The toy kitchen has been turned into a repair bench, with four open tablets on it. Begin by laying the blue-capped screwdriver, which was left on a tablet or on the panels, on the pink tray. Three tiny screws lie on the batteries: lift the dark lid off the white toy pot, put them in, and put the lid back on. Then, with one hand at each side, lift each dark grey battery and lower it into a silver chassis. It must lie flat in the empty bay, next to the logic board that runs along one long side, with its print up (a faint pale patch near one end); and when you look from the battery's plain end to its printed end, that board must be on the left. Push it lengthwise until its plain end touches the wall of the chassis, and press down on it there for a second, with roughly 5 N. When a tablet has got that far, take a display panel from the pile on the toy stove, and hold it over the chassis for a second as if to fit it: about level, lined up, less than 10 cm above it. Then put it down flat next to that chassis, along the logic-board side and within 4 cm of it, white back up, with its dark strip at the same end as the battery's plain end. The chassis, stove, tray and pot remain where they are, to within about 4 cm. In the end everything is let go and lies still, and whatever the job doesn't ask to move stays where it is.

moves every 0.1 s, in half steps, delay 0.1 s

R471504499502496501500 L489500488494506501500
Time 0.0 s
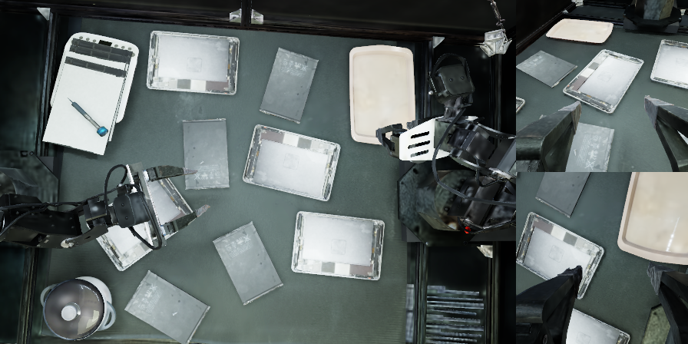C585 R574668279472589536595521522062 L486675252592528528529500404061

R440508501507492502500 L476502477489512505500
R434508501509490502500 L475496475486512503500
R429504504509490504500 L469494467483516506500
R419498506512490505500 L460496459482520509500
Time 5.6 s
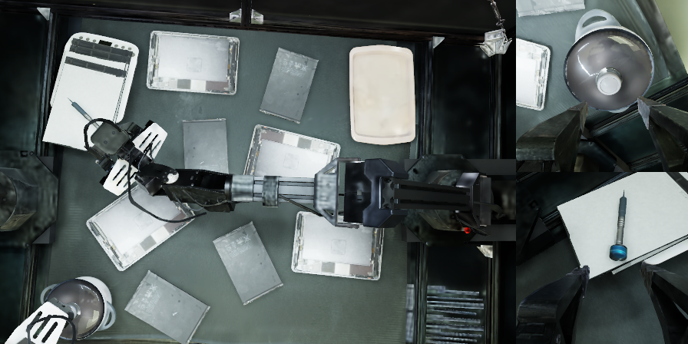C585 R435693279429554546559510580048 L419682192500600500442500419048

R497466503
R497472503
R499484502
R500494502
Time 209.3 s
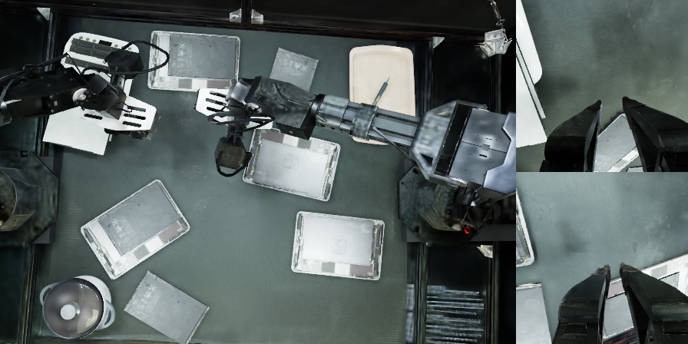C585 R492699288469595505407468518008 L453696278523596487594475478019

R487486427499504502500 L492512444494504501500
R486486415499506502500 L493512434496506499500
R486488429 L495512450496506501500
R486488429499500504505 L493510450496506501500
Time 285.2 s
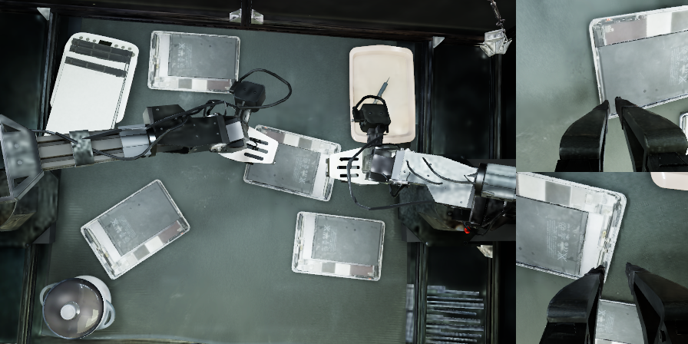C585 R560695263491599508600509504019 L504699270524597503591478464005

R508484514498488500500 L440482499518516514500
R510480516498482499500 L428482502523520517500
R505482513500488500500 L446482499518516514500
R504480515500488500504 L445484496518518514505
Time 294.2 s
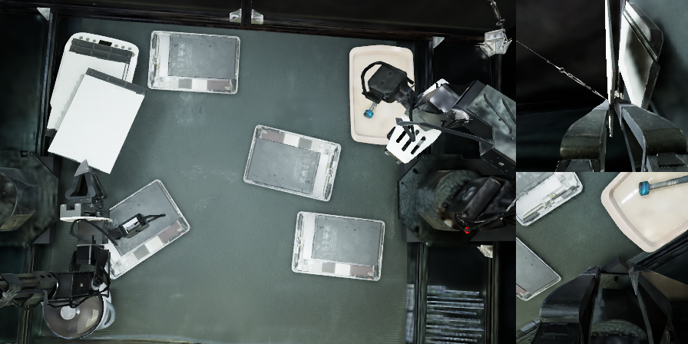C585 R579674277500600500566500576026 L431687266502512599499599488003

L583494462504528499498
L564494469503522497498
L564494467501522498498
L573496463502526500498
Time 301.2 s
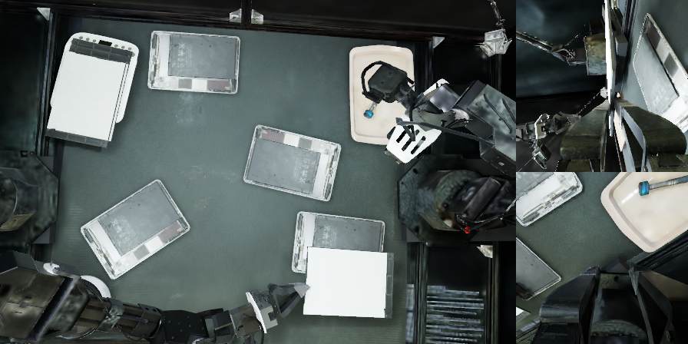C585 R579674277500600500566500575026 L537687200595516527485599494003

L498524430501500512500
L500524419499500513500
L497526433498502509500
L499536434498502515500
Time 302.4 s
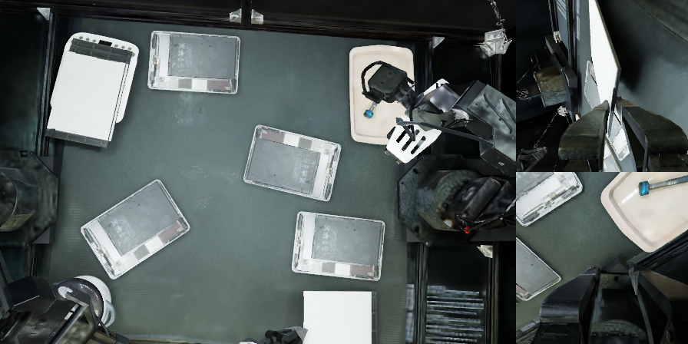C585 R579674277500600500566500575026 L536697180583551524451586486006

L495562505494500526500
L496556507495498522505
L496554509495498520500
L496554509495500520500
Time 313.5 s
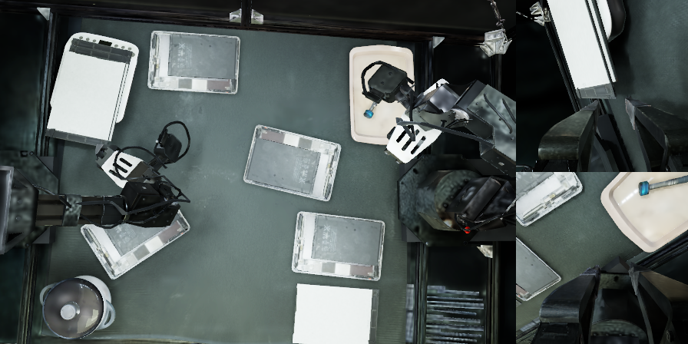C585 R579674277500600500566500576026 L429702275435550557537586466025

L488506511
L488504511
L491502506
L495500503
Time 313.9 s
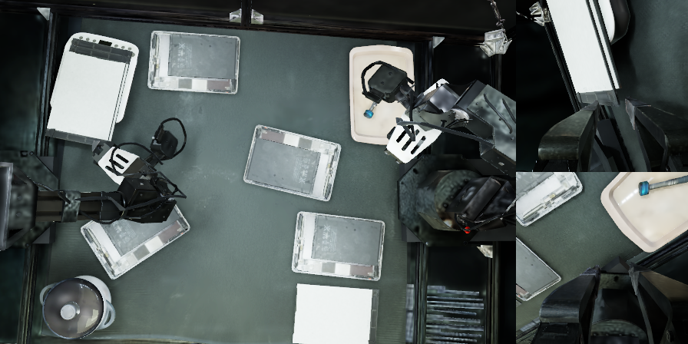C585 R579674277500600500566500576026 L427703277435550557536587466025

hold
hold
hold
L500498500501498498476
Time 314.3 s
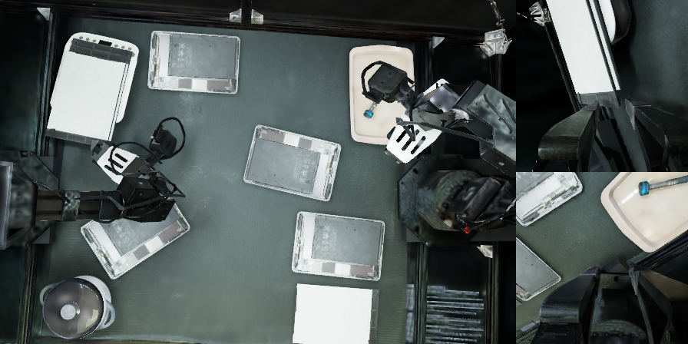C585 R579674277500600500566500576026 L427703277435550557537587466019

L502498500501500498476
L500498500501500498488
L501500498500500498490
L501500498500500498490
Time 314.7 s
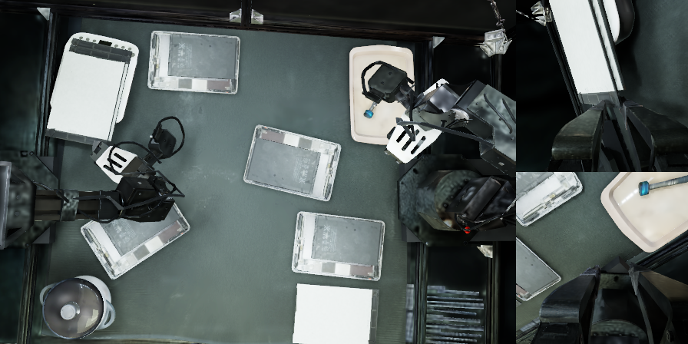C585 R579674277500600500566500576026 L426702277435550558537587467011

L501502498500500498490
L499498490
L499496482500500500490
L497480480509500510490
L497466480518500520490
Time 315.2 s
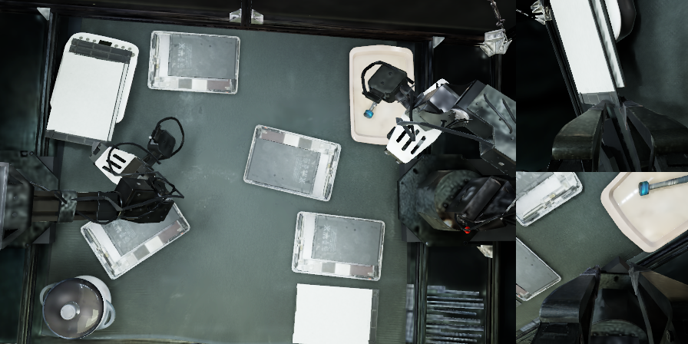C585 R579674277500600500566500576026 L426701276434548558536588468010

L498454484524500529491
L502448485527500532494
L509444487529504534495
L515442488532508535500
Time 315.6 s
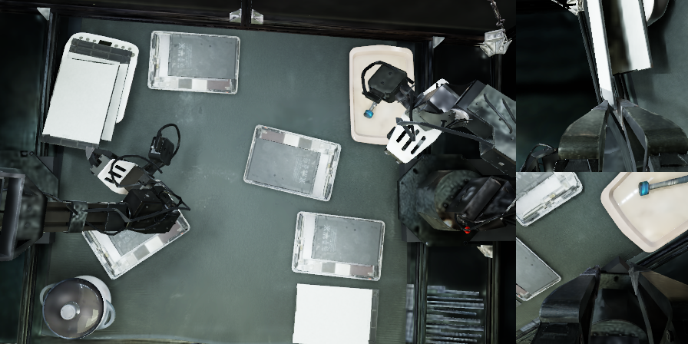C585 R579674277500600500566500576026 L425692273427527563521596482004

L542456487525522525500
L567472487517534516500
L583486487509542510500
L588494488506546507498
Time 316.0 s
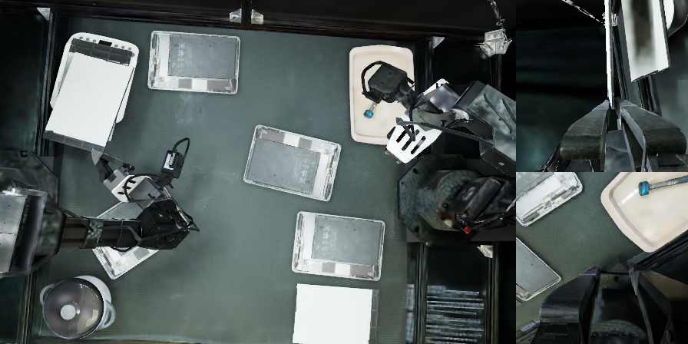C585 R579674277500600500566500576026 L435687271439512578507599490003

L588496488505546503498
L588498488502548501498
L586498488502548501498
L586500488502548501498
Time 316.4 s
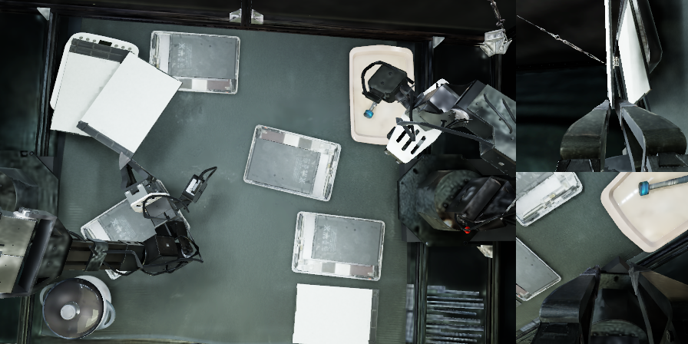C585 R579674277500600500566500576026 L448687270460512591505599489003

L586500488504546501498
L586500488502546501498
L587498486502548500498
L587496486502548500498
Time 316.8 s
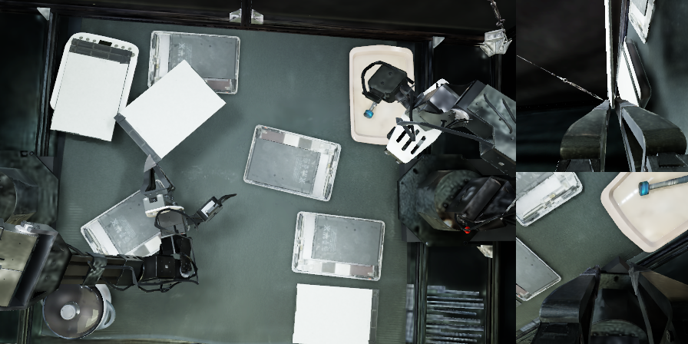C585 R579674277500600500566500576026 L461687269486512598502599488003

L585496484504548501498
L583496485504548501498
L583496485504548501498
L583496485504548501498
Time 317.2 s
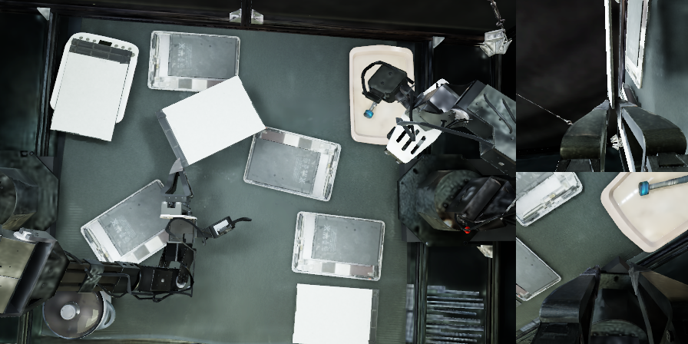C585 R579674277500600500566500576026 L476688267513512598499599488003

L582494483504548501498
L584492482504548499498
L586490482502546500498
L580488483502544500498
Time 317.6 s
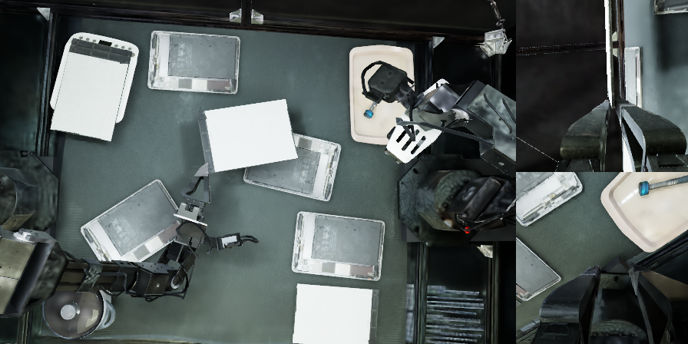C585 R579674277500600500566500576026 L492689264544512589494599490003

L556486494501530498498
L548484496503524497498
L546484494503524495498
L546484494501522496498
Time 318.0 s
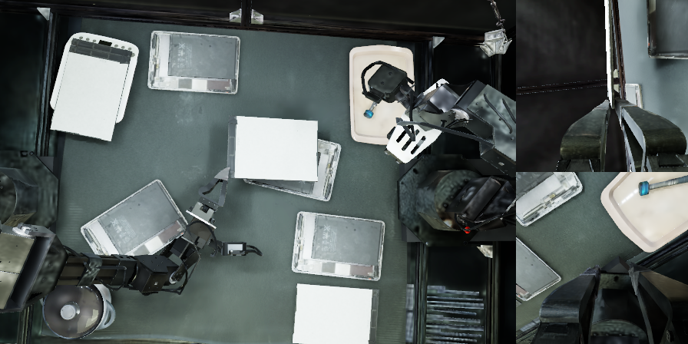C585 R579674277500600500566500576026 L499689263556511582493599491003

L540486496501518496498
L526486497501512498498
L520488499503510495498
L518492497501508496498
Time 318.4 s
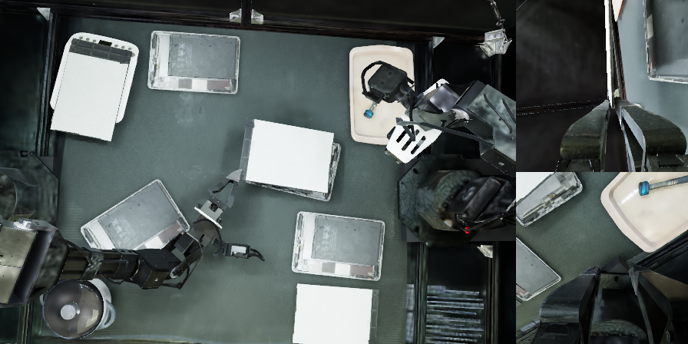C585 R579674277500600500566500576026 L504689262564511576492599492003

L518496499501506496498
L518500499501506498498
L518504499503508497498
L518506499501506498498
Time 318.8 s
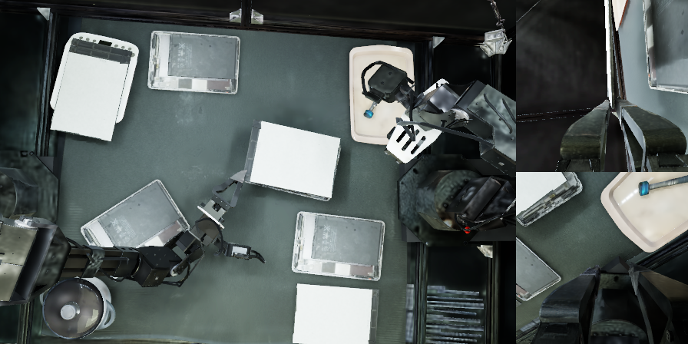C585 R579674277500600500566500576026 L507690262567511573492599492003

L513504501
L509498502
L508494500
L508494500
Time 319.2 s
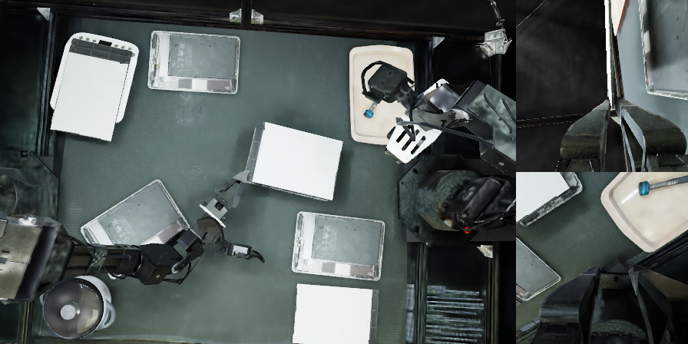C585 R579674277500600500566500576026 L507691262568511572492599492003

L506494500
L506494500
L506494500
L504496501
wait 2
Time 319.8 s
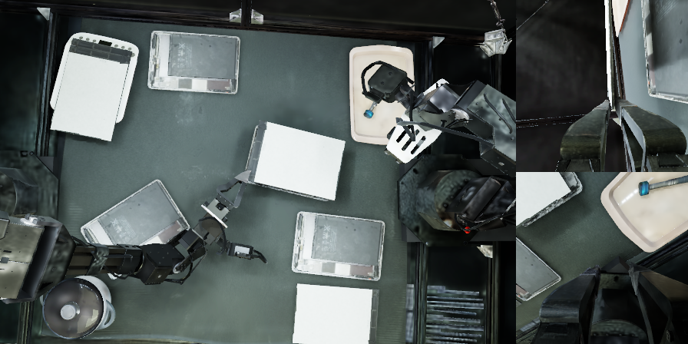C585 R579674277500600500566500576026 L508690262568510573493599492003

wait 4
L504500530499500502505
L507498558497500505500
L504498563497498505500
L502494570495496503500
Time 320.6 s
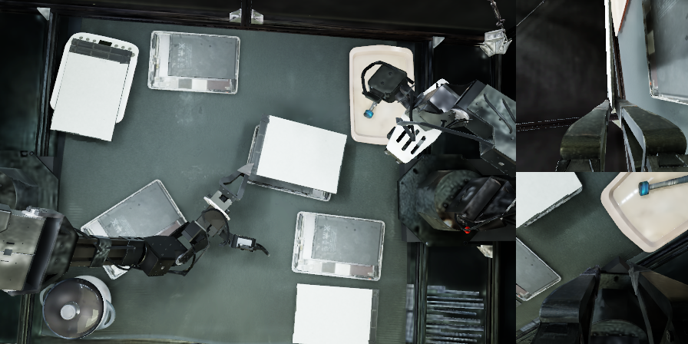C585 R579674277500600500566500576026 L509692270567512573491599491003

L505490567493498504500
L507488575493500504500
L503488559
L503488559497498505500
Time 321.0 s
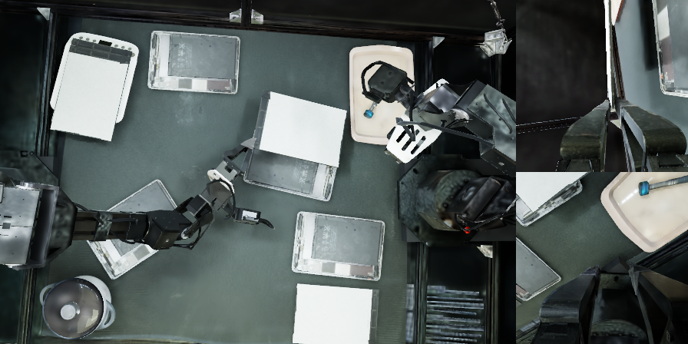C585 R579674277500600500566500576026 L511691282565516574489599488003

L506488563495500505500
L510484572493500504500
L509482558
L511490557493498504500
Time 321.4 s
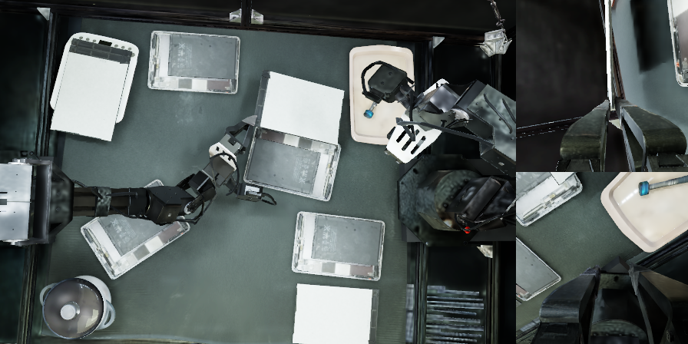C585 R579674277500600500566500576026 L511693294564522574485598484003

L517498558488500509500
L514496546489500507500
L507508529486500510500
L508520508481500513500
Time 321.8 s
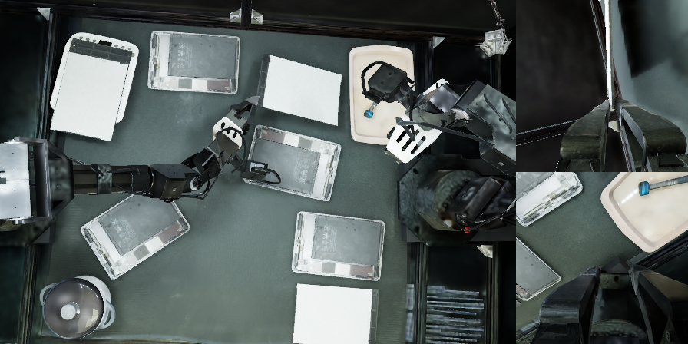C585 R579674277500600500566500576026 L512696303561531573479595478003

L507528494472502520500
L501530489469500523500
L500520492477500514500
L499518490478500512505
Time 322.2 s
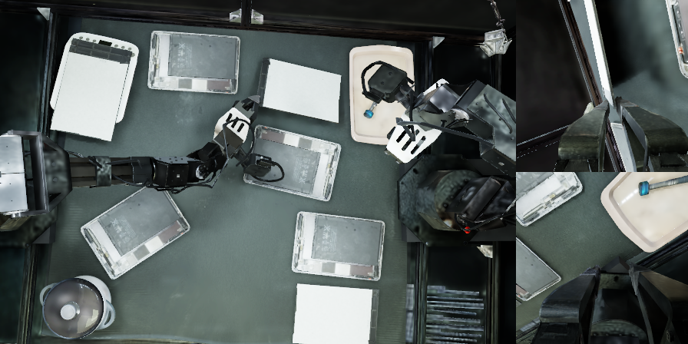C585 R579674277500600500566500576026 L513702302556548567468588464006

L499518488479502514500
L499516490479502514500
L499514490482500509505
L499516490484500508500
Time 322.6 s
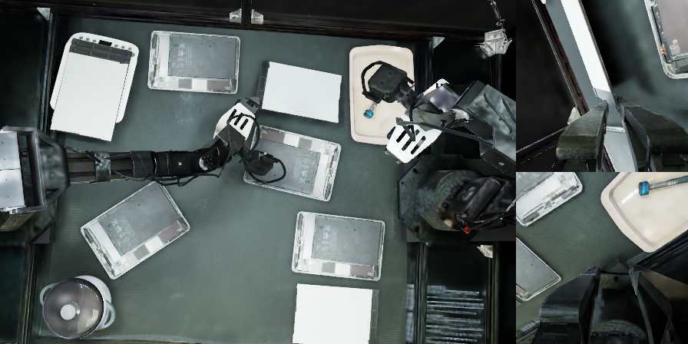C585 R579674277500600500566500576026 L513705302552559562460581457008

L498516490484500508500
L498518490482500511505
L496524491482500511500
L496522491485498506500
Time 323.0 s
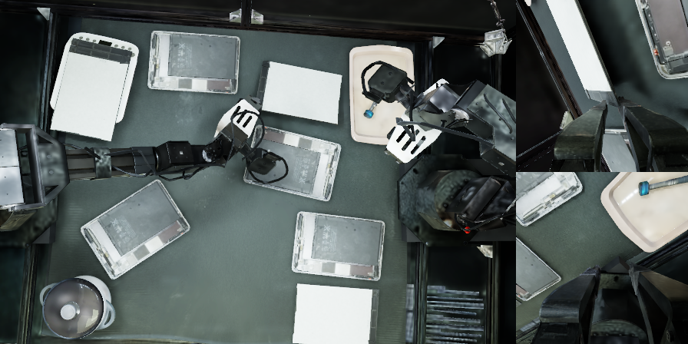C585 R579674277500600500566500576026 L513706301548566558455575452010

L496518491488498501505
L494516491492500500500
L496516491492500502500
L496516491494500501500
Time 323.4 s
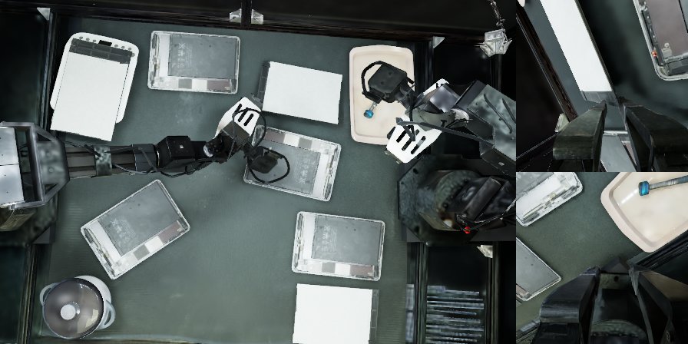C585 R579674277500600500566500576026 L513706301548567557455574450011

L494514491
L496514491
L496512493
L496512493
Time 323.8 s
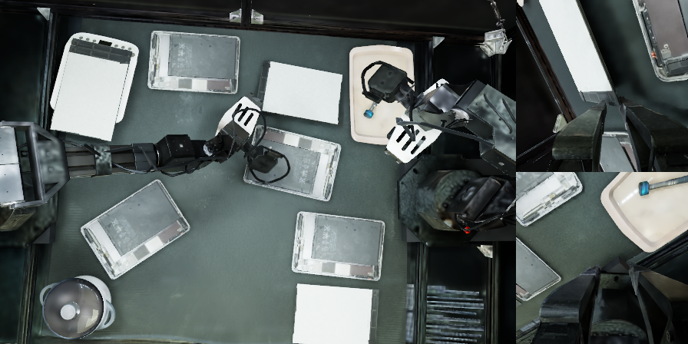C585 R579674277500600500566500576026 L513707301548568556455573449011

L497510495
L495508495499500502505
L495508497
L498504499
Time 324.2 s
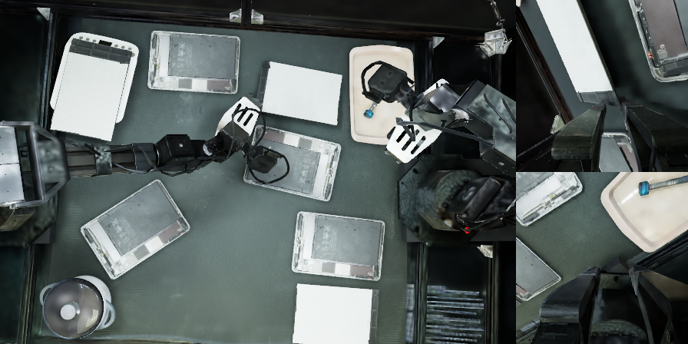C585 R579674277500600500566500576026 L512708301548569555455573448012

hold
hold
hold
hold
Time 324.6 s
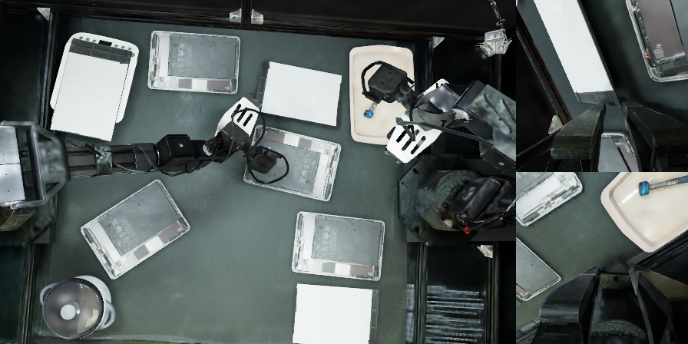C585 R579674277500600500566500576026 L512708301547569555455573448012

L500500498493500506514
L500500498487500512500
L504490501479500516506
L502492500472496520500
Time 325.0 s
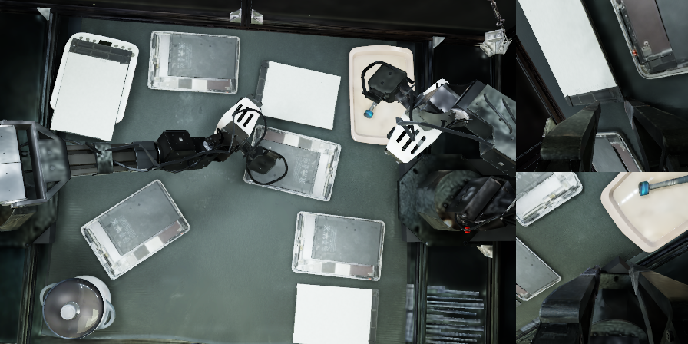C585 R579674277500600500566500576026 L511710300541576550447565445023

L501492498466494521500
L504490499462494522500
L502486500468494519505
L501482498473494515505
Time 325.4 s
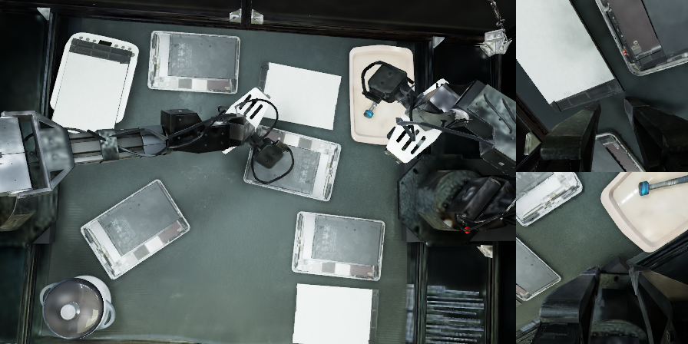C585 R579674277500600500566500576026 L510711298527591533439542433024

L498456492490496502500
L495430489504498493500
L479414491517488487500
L468406488527478483500
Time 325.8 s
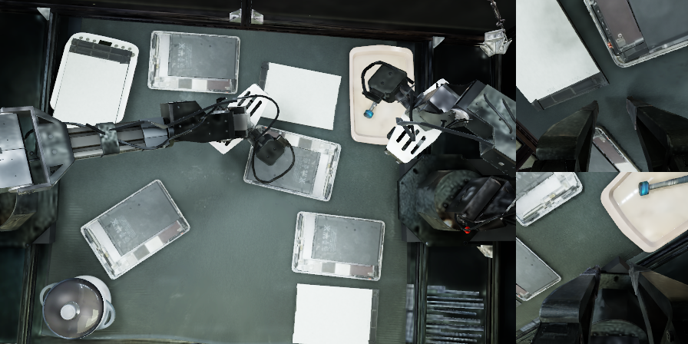C585 R579674277500600500566500576026 L505707296521593530442537428027

L458426488526470489500
L454442489525466494500
L451454496522464496500
L452456498522464496500
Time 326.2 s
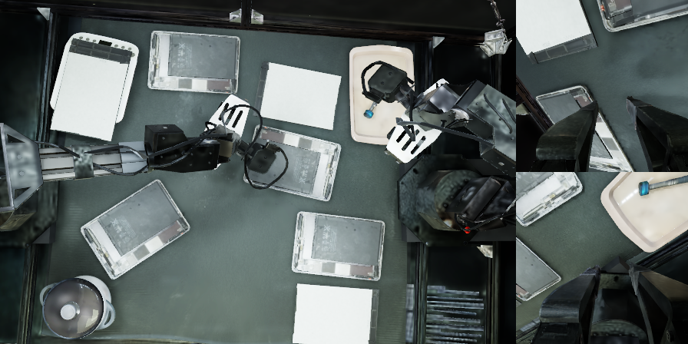C585 R579674277500600500566500576026 L495702292513588546460547422027

L454458497522462496500
L456460497520462499500
L458460496520462499500
L458462496520462499500
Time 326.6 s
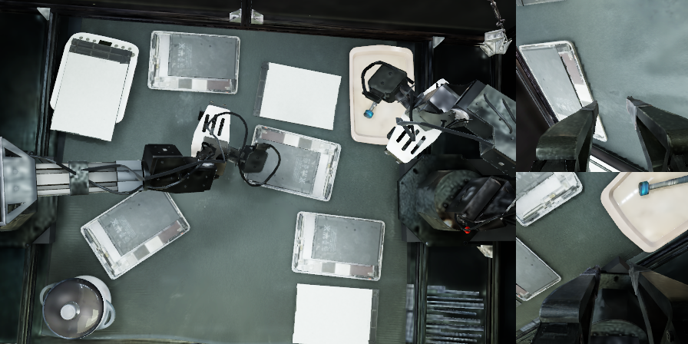C585 R579674277500600500566500576026 L484701290498583556479554419027

L456466497520460497500
L456470497520460499500
L455474495518460499500
L455478493519462501500
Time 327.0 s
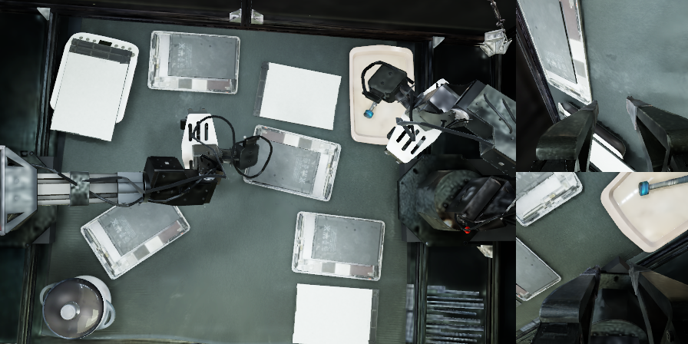C585 R579674277500600500566500576026 L473698287479576561502563422027

L457478493519460501500
L457478493519460501500
L457478495518460499500
L461478494518460499500
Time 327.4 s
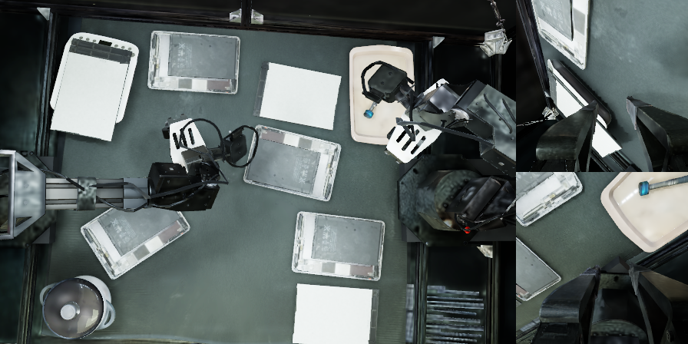C585 R579674277500600500566500576026 L464697285462570560517569430027

L459480494518460499500
L459480494518460499500
L457480495518458499500
L453480496519458501500
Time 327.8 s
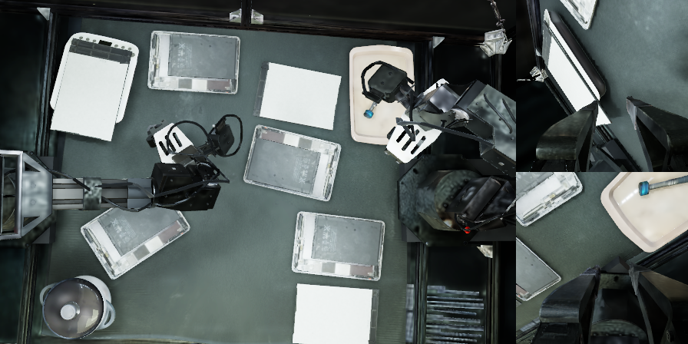C585 R579674277500600500566500576026 L455696281446564555532576443027

L448482497517458502500
L444484498517458502500
L448484499517460502500
L456484499515466500500
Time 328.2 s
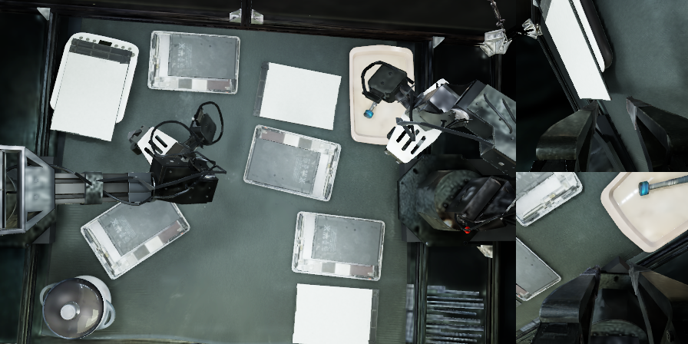C585 R579674277500600500566500576026 L445695279432558544543581460027

L464484503515472500500
L479484505510482499500
L483484506508486498500
L486484508510488498500
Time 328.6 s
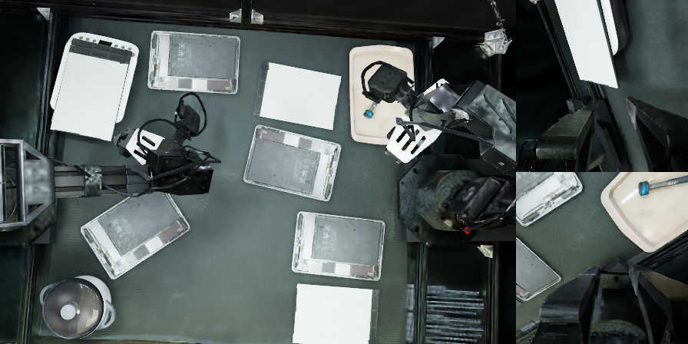C585 R579674277500600500566500576026 L440695277425555537546583469027

L486482508510488498500
L487482507509488496500
L488480509509488496500
L488480509509488496500
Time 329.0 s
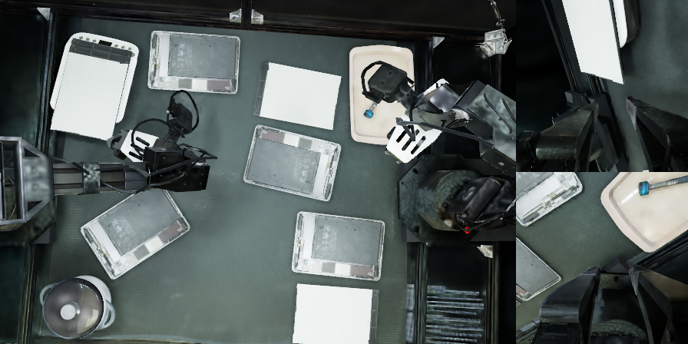C585 R579674277500600500566500576026 L437695276422553533547584475027

L488482509508490498500
L495484512507494496500
L501484512505498497500
L505484511505500495500
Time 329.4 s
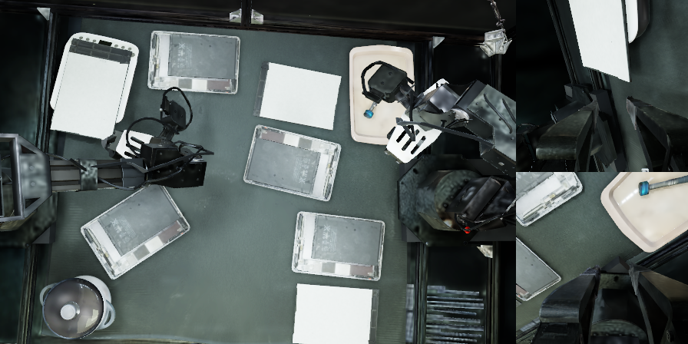C585 R579674277500600500566500576026 L435695276421552530548585478027

L505484511505500495500
L505484513505500495500
L505484513505500495500
L503488512505500497500
L502492508
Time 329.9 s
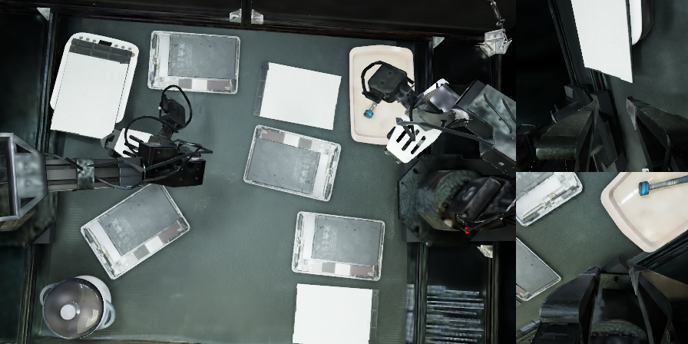C585 R579674277500600500566500576026 L435694277421553531549585479027

L501496504
hold
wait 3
L502520501
L500540500500498500500
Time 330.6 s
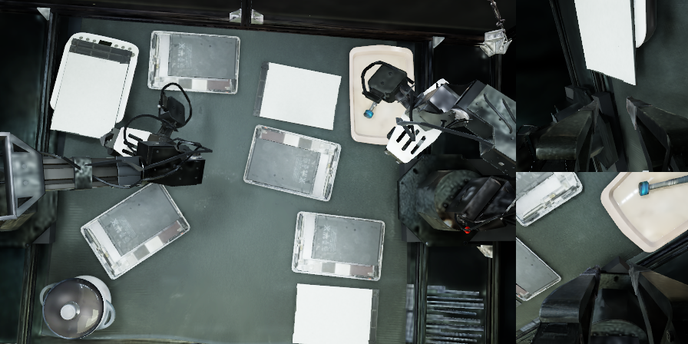C585 R579674277500600500566500576026 L435693277422554532550584480027

L500536500
L490536502
L483538504
L478540504500498506500
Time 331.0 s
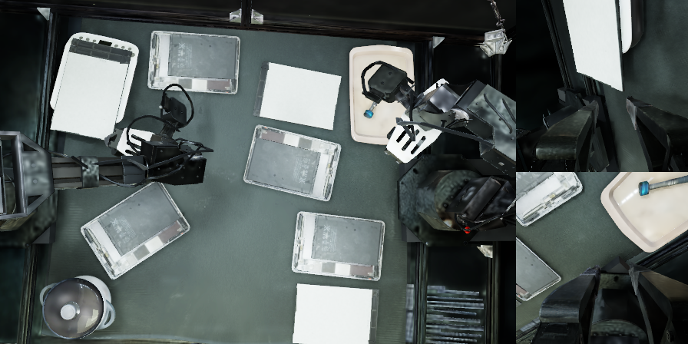C585 R579674277500600500566500576026 L435699278422555531551584481027

L483530504500498506500
L481520505
L481516505
L478514504
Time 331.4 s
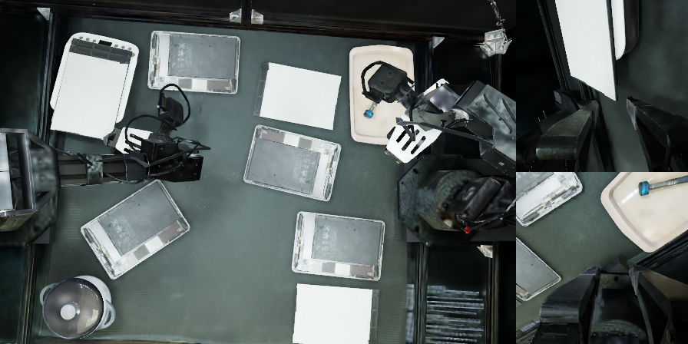C585 R579674277500600500566500576026 L432702279422554531550584481027

L478512504
L478510504
L479510505
L485506504
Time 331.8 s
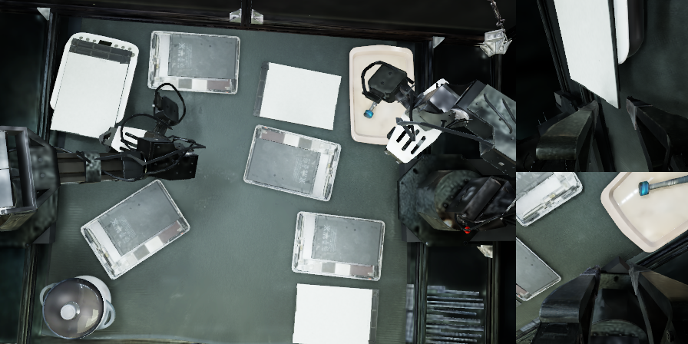C585 R579674277500600500566500576026 L430703280421553531549585481027

L490504502
L494502500
L496502499
L496502499
L496502499
hold
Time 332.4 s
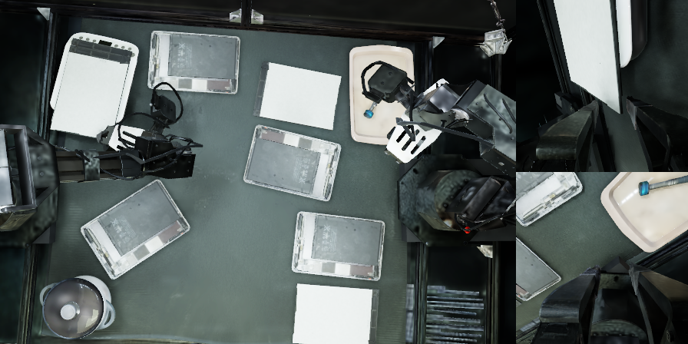C585 R579674277500600500566500576026 L429704280421553531549585481027

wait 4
L500500502
hold
L500500502500500500474
L502500501500500500474
